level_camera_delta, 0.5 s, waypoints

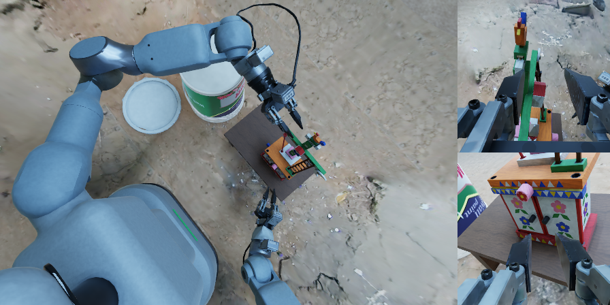R 166 937 -15, 25 40 88, 91 22 -36, 24. L 190 652 157, 61 37 -70, -73 -8 -68, 38. Camera 1205, 0 99 14, 100 0 0

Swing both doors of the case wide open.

R501509510512512523501 L437475476467473505501
